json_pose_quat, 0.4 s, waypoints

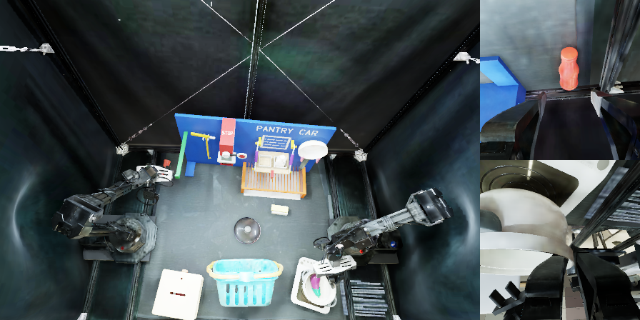R -180 -334 115, -55 -12 -83, 21 -98 1, 2. L 301 369 69, 50 -7 -86, 13 99 -1, 48. Camera -231 66 1244, 45 -4 -89, 1 -100 5
{"right": {"position": [-0.180, -0.334, 0.115], "rotation": [0.035, 0.950, 0.099, -0.294], "gripper": 0.002}, "left": {"position": [0.301, 0.369, 0.069], "rotation": [0.260, 0.060, 0.964, -0.019], "gripper": 0.048}}

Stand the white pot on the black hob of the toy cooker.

{"right": {"rotation": [0.034, 0.950, 0.098, -0.294], "gripper": 0.000}, "left": {"position": [0.298, 0.372, 0.067], "rotation": [0.256, 0.057, 0.965, -0.017], "gripper": 0.050}}
